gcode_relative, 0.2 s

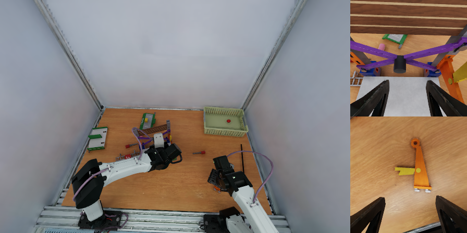R 173 -279 107, 28 -5 -96, -42 -90 -8, 65. L 347 44 151, 81 23 -54, 30 -96 3, 49. Camera -51 -64 895, 63 2 -77, 3 -100 0

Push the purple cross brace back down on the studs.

T1 G91 G1 X-0.5 Y-0.7 Z0.1 A0.0 B0.1 C0.1 S66.0
T2 G91 G1 X0.3 Y-0.4 Z0.2 A0.0 B-0.1 C-0.1 S47.9
